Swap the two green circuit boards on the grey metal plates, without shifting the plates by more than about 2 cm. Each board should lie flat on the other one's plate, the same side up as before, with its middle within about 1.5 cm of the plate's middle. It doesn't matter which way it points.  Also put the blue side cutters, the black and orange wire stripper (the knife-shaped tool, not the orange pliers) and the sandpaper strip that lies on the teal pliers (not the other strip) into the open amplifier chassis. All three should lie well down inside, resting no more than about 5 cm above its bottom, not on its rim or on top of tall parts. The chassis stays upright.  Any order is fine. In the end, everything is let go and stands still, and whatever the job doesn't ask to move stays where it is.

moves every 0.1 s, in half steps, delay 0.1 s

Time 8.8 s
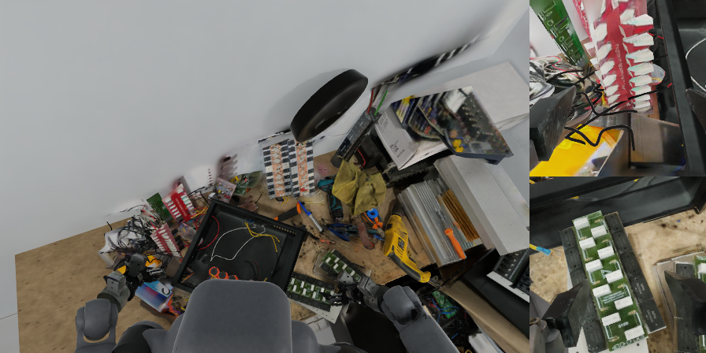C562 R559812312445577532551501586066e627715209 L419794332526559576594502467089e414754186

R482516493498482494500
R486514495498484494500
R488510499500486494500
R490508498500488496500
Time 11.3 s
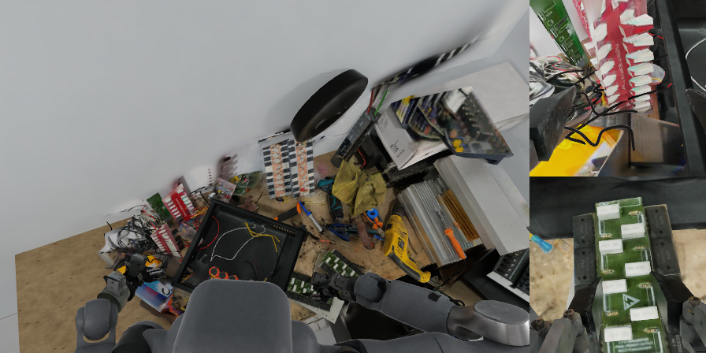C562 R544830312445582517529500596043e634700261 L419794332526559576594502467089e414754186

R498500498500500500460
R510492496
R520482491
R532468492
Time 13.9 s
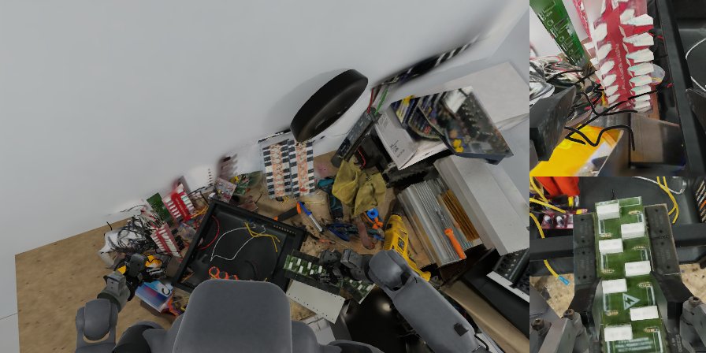C562 R546795321445581517531501595043e635710232 L419794332526559576594502467089e414754186

R435502525
R435504525
R437506523
R437504525500498498490
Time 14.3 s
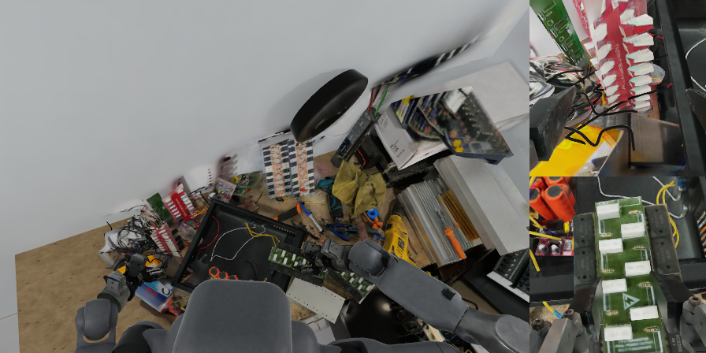C562 R532795328445582518531500595043e635697256 L419794332526559576594502467089e414754186

R437502529
R435502527
R435502529
R435502529500500500490
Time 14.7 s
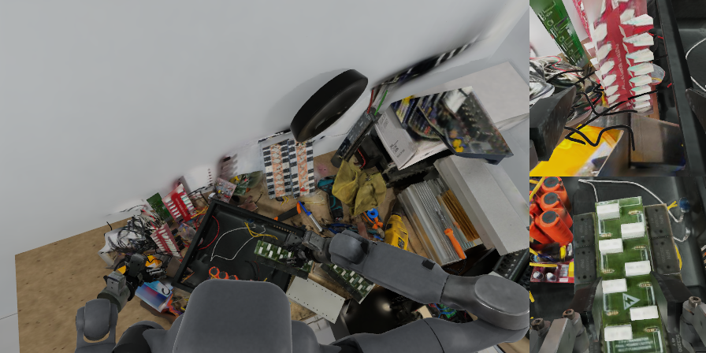C562 R519795334446582518532500595043e629691276 L419794332526559576594502467089e414754186

R435504531e450474591
R435508531e444474589
R440516533
R440520533
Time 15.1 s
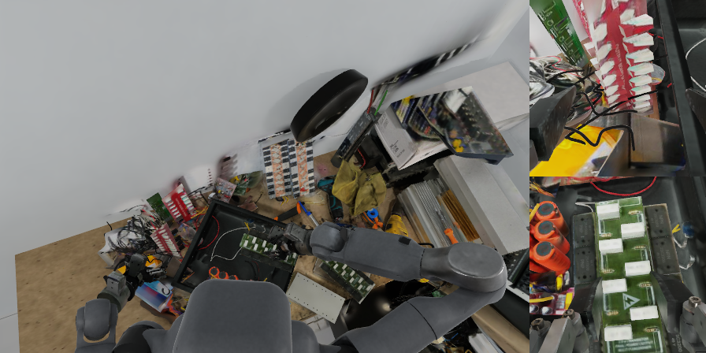C562 R508796339445582518532501595043e621687291 L419794332526559576594502467089e414754186

R439528529
R443536527
R453548522
R461558520e450528552
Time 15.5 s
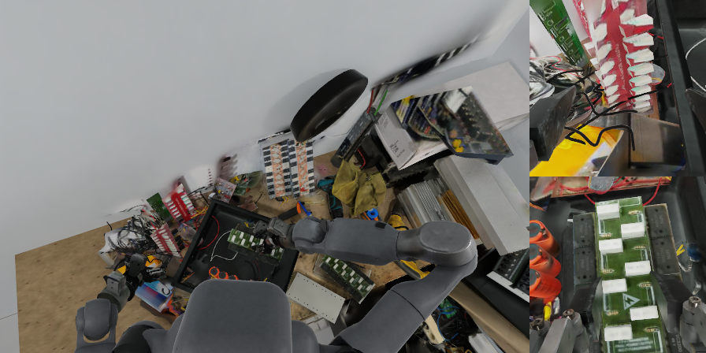C562 R496802346446582518532500595043e610690306 L419794332526559576594502467089e414754186

R471566515e456534544
R481572511
R486574509500502500490
R488568507
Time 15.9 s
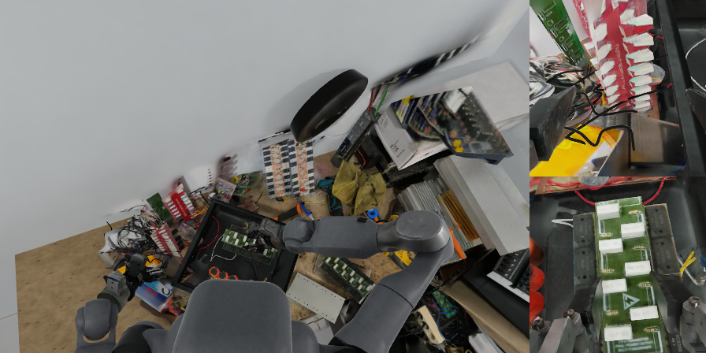C562 R490814349445582519532500595043e602697314 L419794332526559576594502467089e414754186

R492548500
R496538500
R496534502
R498534502
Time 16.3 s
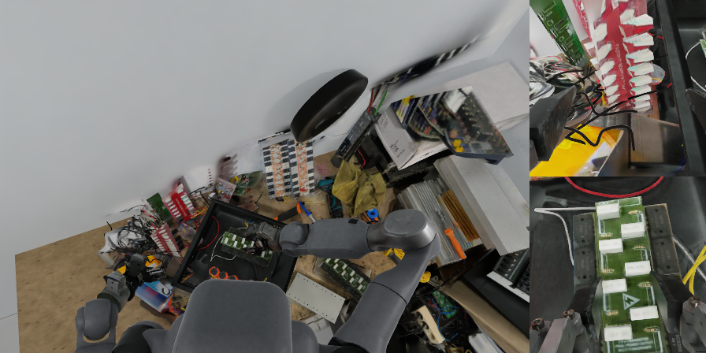C562 R489822350445582519532500595043e599702317 L419794332526559576594502467089e414754186

R498528500
R498522500
R498518500
R498516500
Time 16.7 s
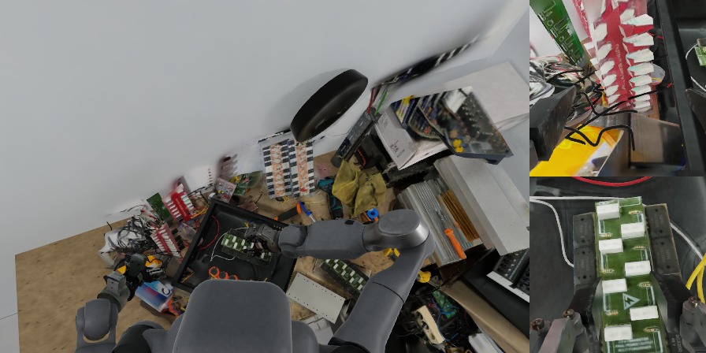C562 R489828350445582519533500595043e597706318 L419794332526559576594502467089e414754186

R498514500
R498514500e486500509
R498514500e484498509
R500510502500500498516
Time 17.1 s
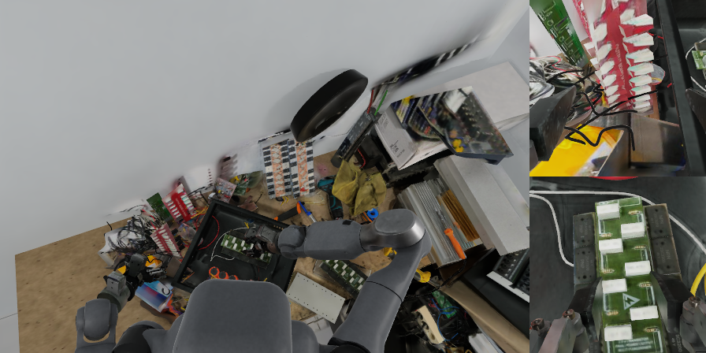C562 R488831350445582519533500595043e595707319 L419794332526559576594502467089e414754186

R502504504500500500516
R502500504500500500515
R502500502500500500506
hold
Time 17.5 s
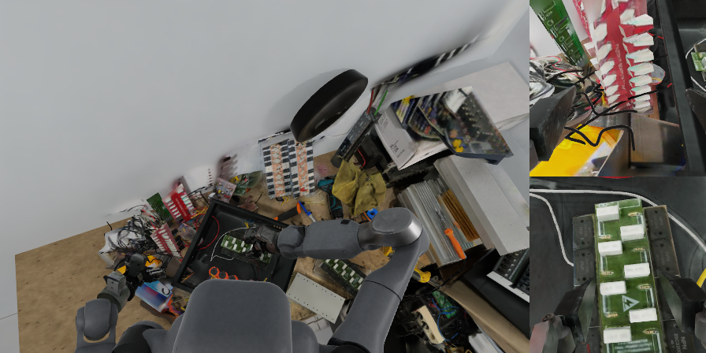C562 R488832350445582518532500595057e594707320 L419794332526559576594502467089e414754186

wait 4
R514484497
R526468493
R539454488500502500508
R545448484500504500508
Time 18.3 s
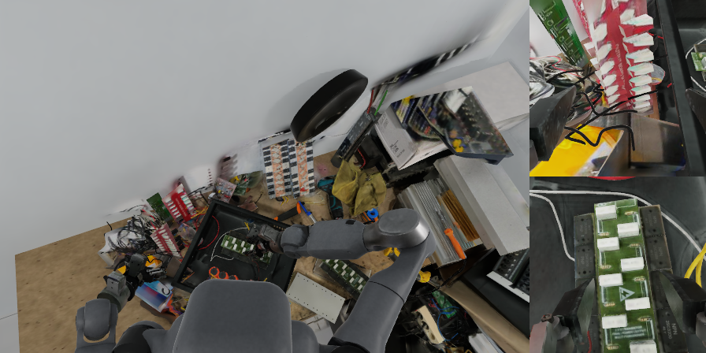C562 R491828350445582519533500594059e598704318 L419794332526559576594502467089e414754186

R551448482500506500506
R551450482
R553454481500506500500
R555454483500508500500
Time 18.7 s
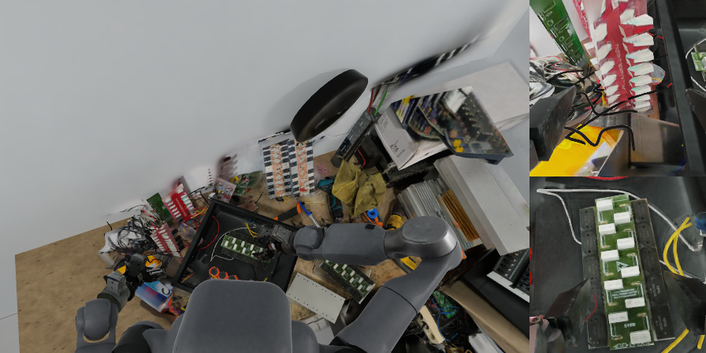C562 R500819347446582520535501594065e607697310 L419794332526559576594502467089e414754186

R555454481500508500500
R555454483500508500500
R557456481500508500500
R559460481502508500500
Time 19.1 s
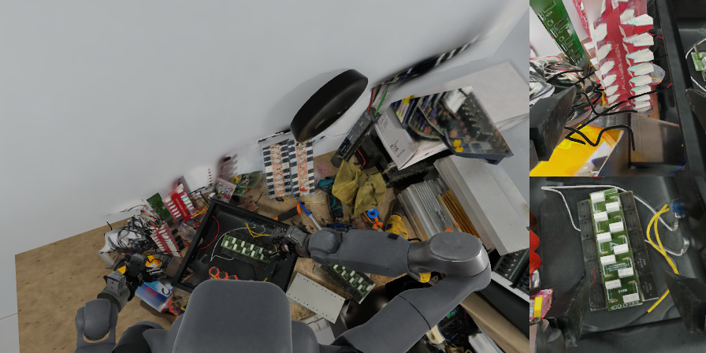C562 R512809344447582523541500591065e618691296 L419794332526559576594502467089e414754186

R561466481500508502500
R563472479500508502500
R569480483500508500500
R567484479500508500500
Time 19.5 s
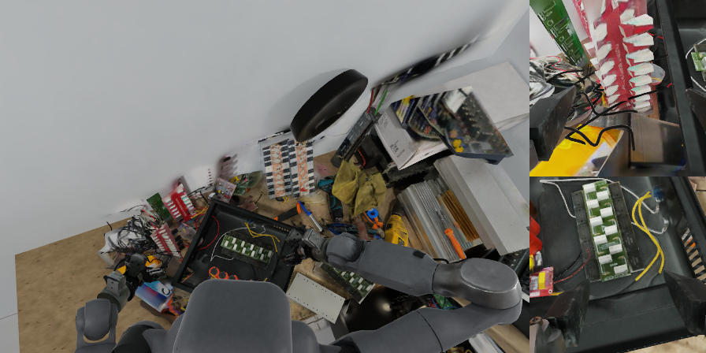C562 R525803340448581526545500589065e627689279 L419794332526559576594502467089e414754186

R569494483500510502500e537530394
R567500481500510502500
R569510481500510502500
R565512481500508502500
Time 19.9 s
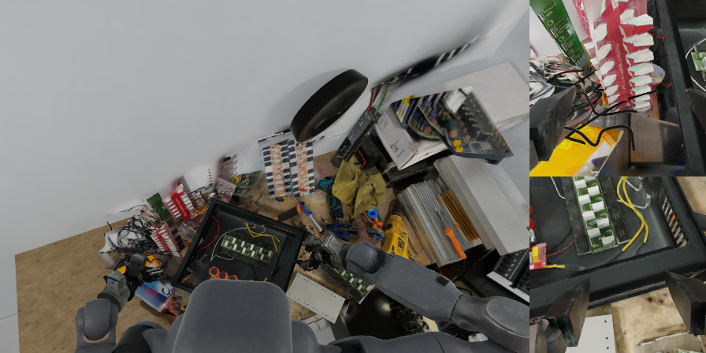C562 R539802336449581529550500587065e634695259 L419794332526559576594502467089e414754186

R567518481498510502500
R567518485500510502500
R567520485500510502500
R567520487500510502500
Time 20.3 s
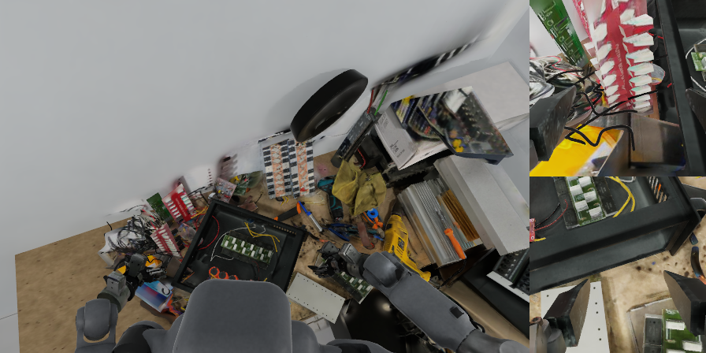C562 R552806332450581531553500585065e636706239 L419794332526559576594502467089e414754186

R570520489500510502500
R569522487500510500500
R569524485500510500500
R567524483500510502500
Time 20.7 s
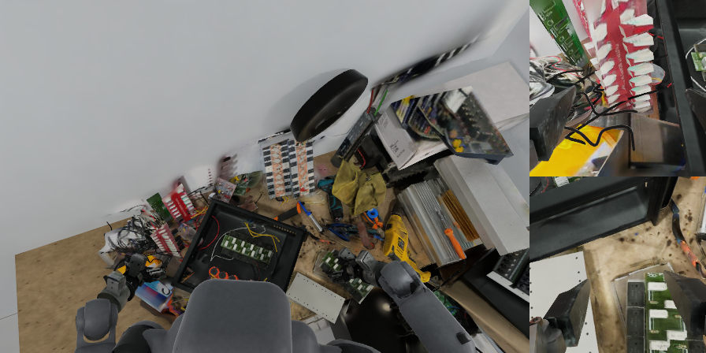C562 R565810329452581534558500582065e633715223 L419794332526559576594502467089e414754186

R569526483500510502500
R567526483500510500500
R545518488498508500500
R536514490
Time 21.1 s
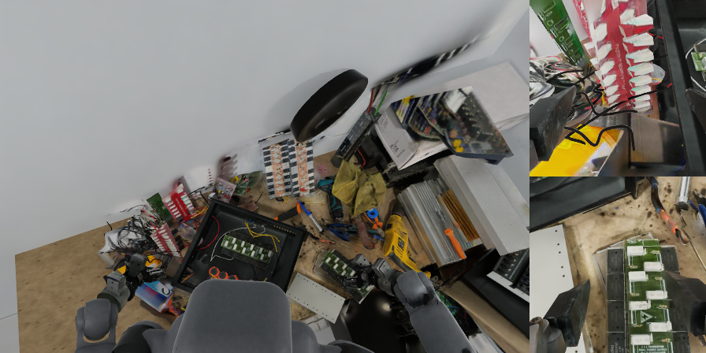C562 R577814326453580537562500578065e629718215 L419794332526559576594502467089e414754186

R534512492500504500500
R538516490
R527512489500504500500
R524510493
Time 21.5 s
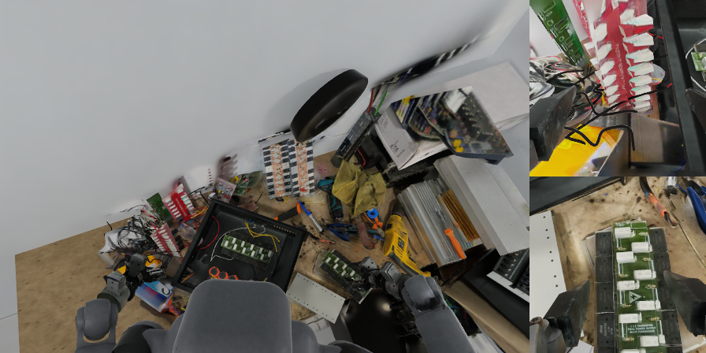C562 R584816325454580538564500577065e628719212 L419794332526559576594502467089e414754186

R518508493498504500500
R516508495
R512506495
R512506495
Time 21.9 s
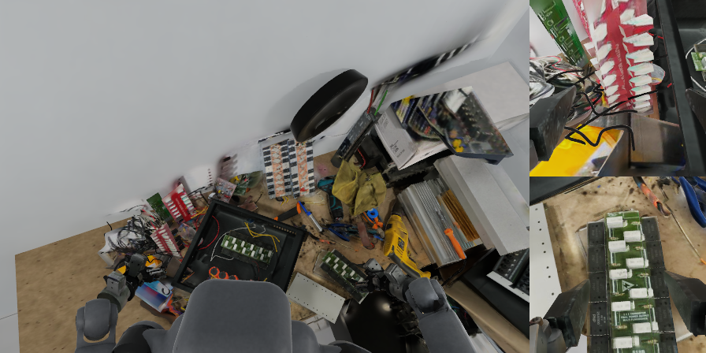C562 R587817324455580539566500576065e628719211 L419794332526559576594502467089e414754186

R514506495500502500500
R512506495
R508504496
R502502496
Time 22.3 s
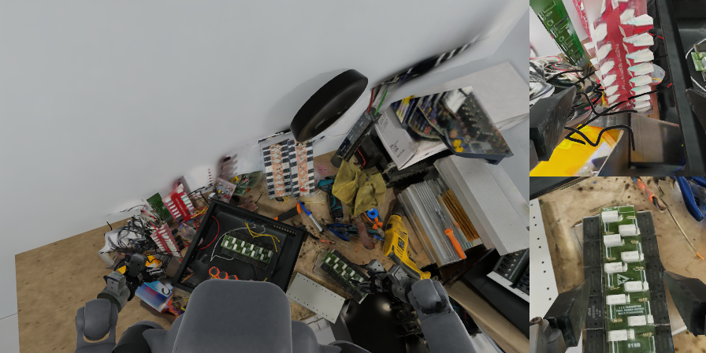C562 R589818324455580539566500575065e627719210 L419794332526559576594502467089e414754186

hold
hold
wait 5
R492514506500502500500
R485528511502504502500
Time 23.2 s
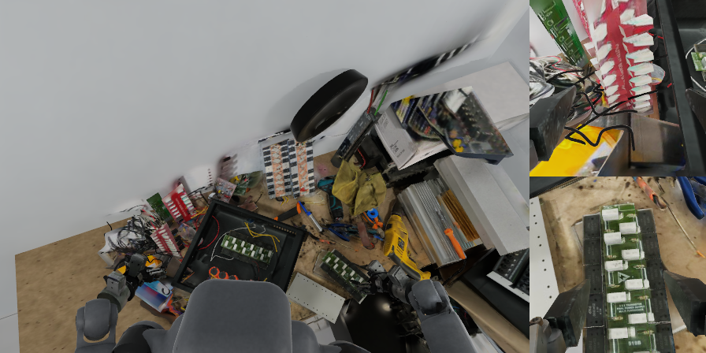C562 R589819324456580540567500575065e628719211 L419794332526559576594502467089e414754186

R473542513
R471550515500504502500
R475542515
R481534511
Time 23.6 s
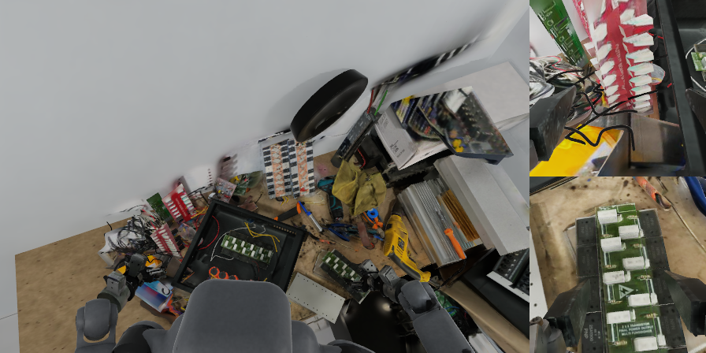C562 R585825327456579542569500573065e630719216 L419794332526559576594502467089e414754186

R490520510
R496510506
R500504504500500500460
R500500504500500500460
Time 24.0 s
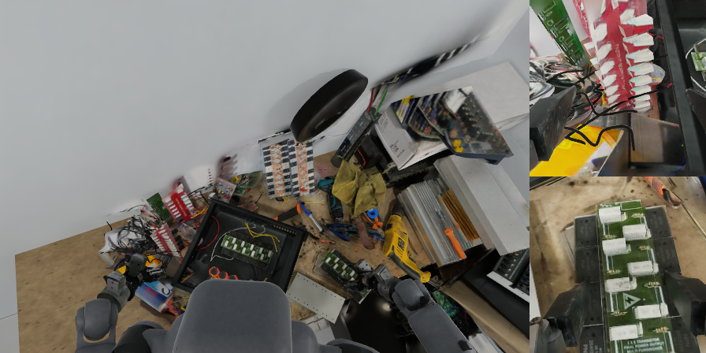C562 R583830328456579542569500573061e632719221 L419794332526559576594502467089e414754186

R500500502500500500460
R500500502500500500460
R500500502500500500460
R500500502500500500460
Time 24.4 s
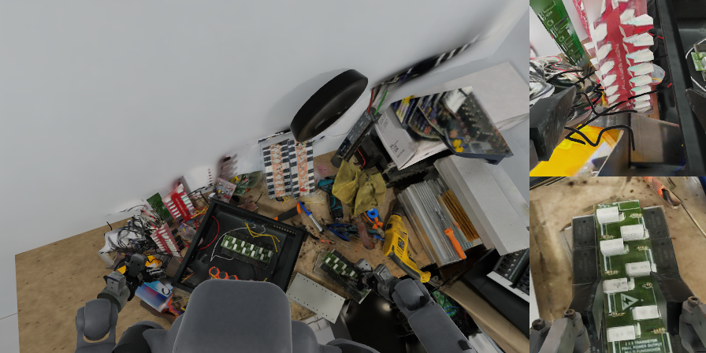C562 R583830328456579542569500573043e632719221 L419794332526559576594502467089e414754186

R500486502
R500472502
R498454504
R498446504
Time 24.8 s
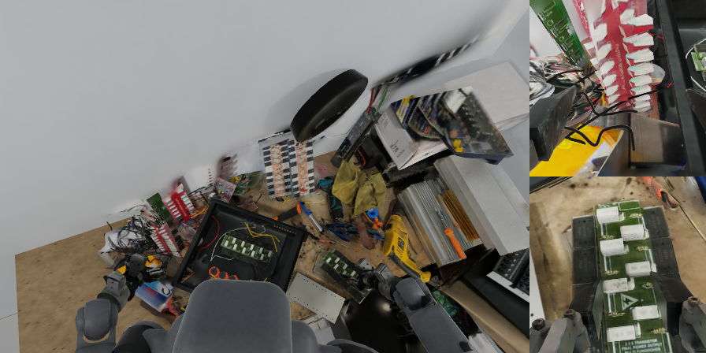C562 R583827328456580541569501573043e631719220 L419794332526559576594502467089e414754186

R498452504
R498462506
R498480504
R498490504
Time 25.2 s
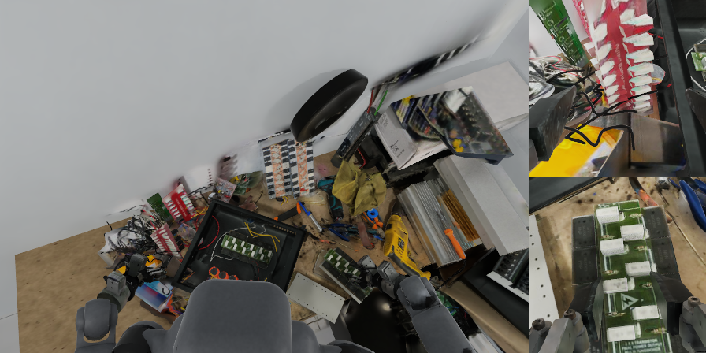C562 R583820328456580541569501572043e630719215 L419794332526559576594502467089e414754186

R500496500
R500496502
R498496502
R498496502
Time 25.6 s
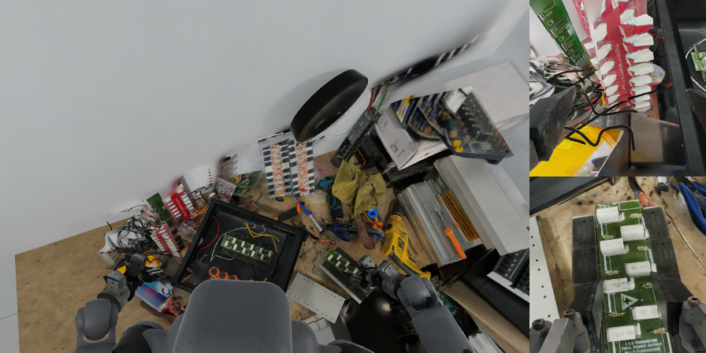C562 R583819328456580542569500572043e629719215 L419794332526559576594502467089e414754186

R498496502
R498496502
R498496502
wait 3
R485500487500494500490
R471502471500488500490
R456502458500486500490
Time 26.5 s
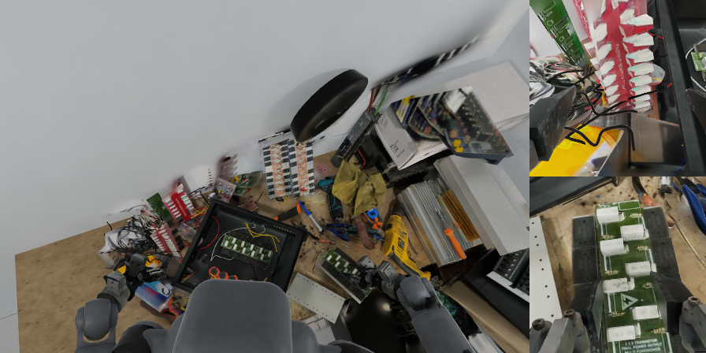C562 R581819327455579541567500574043e629719214 L419794332526559576594502467089e414754186

R452502452500486500490
R446502451500486502490
R446504451500488502490
R446508451500488502490
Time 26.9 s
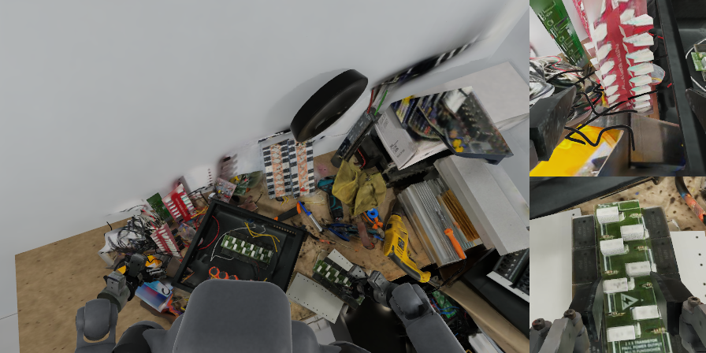C562 R572819318451579536559499580043e628718210 L419794332526559576594502467089e414754186

R441510449498488500490
R444516453498488500490
R446516461498488502490
R463514472498490502490
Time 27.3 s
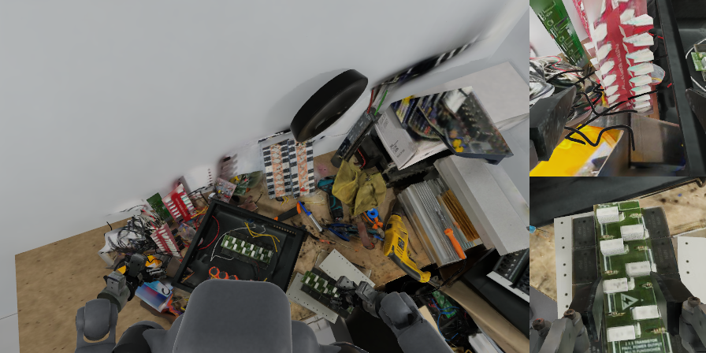C562 R561822309449579532553500585043e627717209 L419794332526559576594502467089e414754186

R469516483500494500490
R473520489
R473520489500496500490
R480516493
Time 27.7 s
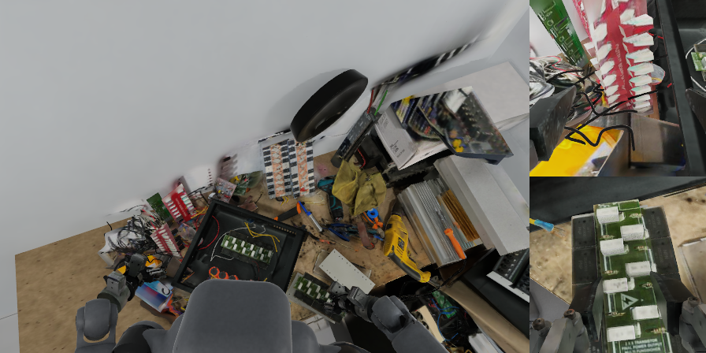C562 R556825306448579531550500586043e629716212 L419794332526559576594502467089e414754186

R486514499
R492512500
R494512502
R494512502500498500490
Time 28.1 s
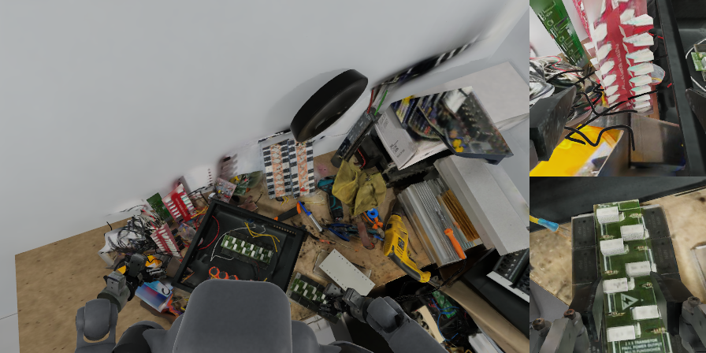C562 R553828305447579530549500587043e630716216 L419794332526559576594502467089e414754186

R494512502
R494512502
R496508502500500500516e500510504
R498504502500500500516e498510498
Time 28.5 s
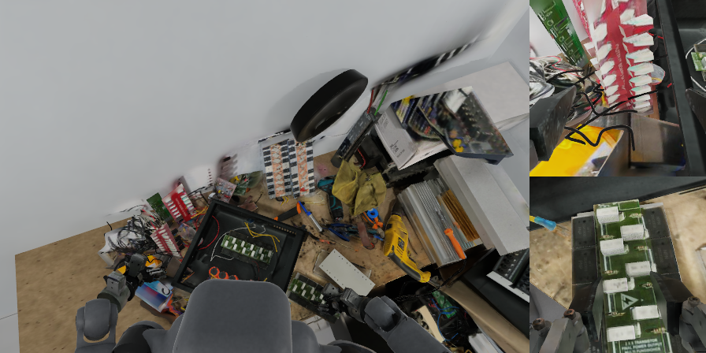C562 R552830306447579530548500587043e631716219 L419794332526559576594502467089e414754186

R500502502500500500515
R502504498498500500506
R504504498
R504504498
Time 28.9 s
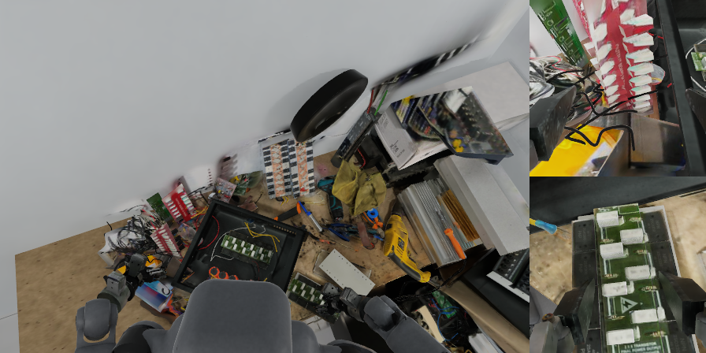C562 R551830306446579529548500588057e631717218 L419794332526559576594502467089e414754186

R504504500
R504504500
R504504500
R504504498
R504504498
R502502498
R502502498
hold
R502502498
R502502498
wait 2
R514486495
R526470491
R540462504500510496490
R551462516498520494490
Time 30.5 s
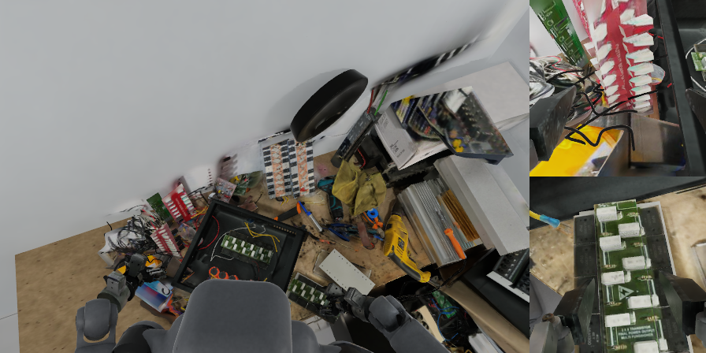C562 R554827305446580528548501588057e630716215 L419794332526559576594502467089e414754186

R552468532498524494492
R552476544498526492500
R551484552498526492500
R549486556498524494500
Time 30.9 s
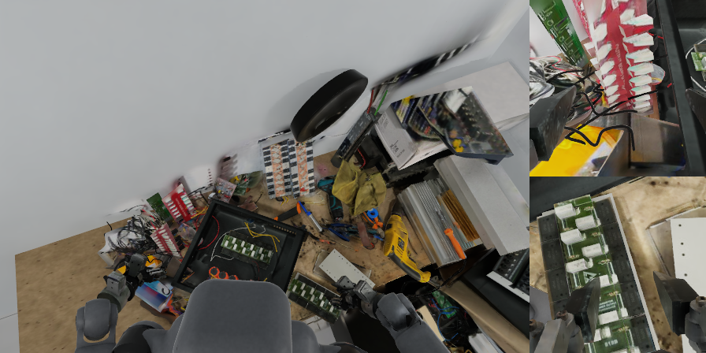C562 R566822310457584534563501577048e627717208 L419794332526559576594502467089e414754186

R551490556496522494500
R553490560498520494500e520492541
R551490560498518494500e522482549
R553496554496518492500
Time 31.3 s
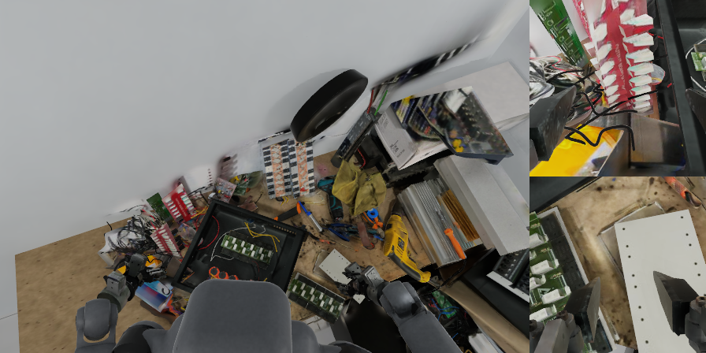C562 R576820321465586537575501566048e629718213 L419794332526559576594502467089e414754186

R551496556496518494500
R549496556496518494500
R553496556496518494500e521466565
R551496556496518496500e521456569
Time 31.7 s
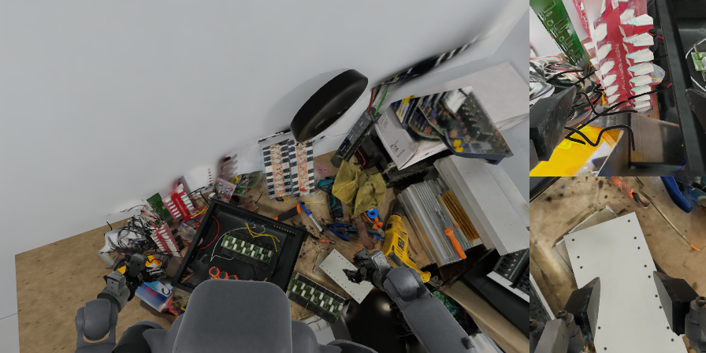C562 R586820331474589538583501555048e632715223 L419794332526559576594502467089e414754186

R553498554494518494500
R553500552494518494500
R553496554494518494500
R548498548494518494500
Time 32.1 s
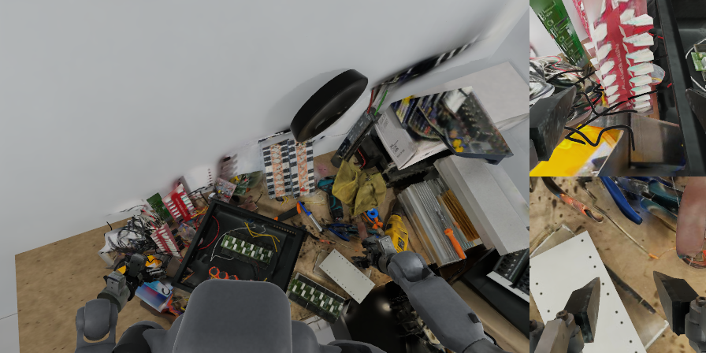C562 R595819341481591537590502543048e635708236 L419794332526559576594502467089e414754186

R536498534496512494500
R527498527498510496500
R525500523496512498500
R525500521496510498500
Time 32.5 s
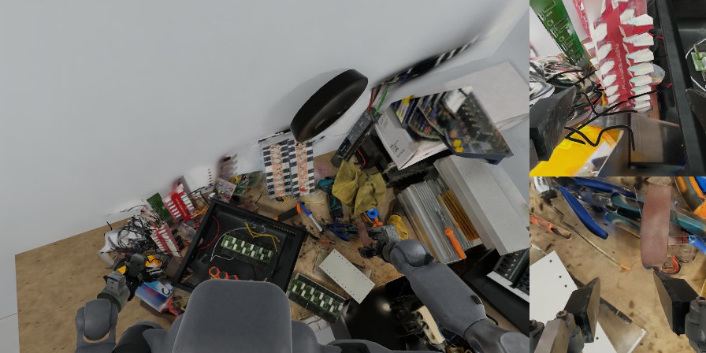C562 R601819347486592536594501535048e636703245 L419794332526559576594502467089e414754186

R521500517498508496500
R517500515498506498500
R508500510
R510500510498504498500
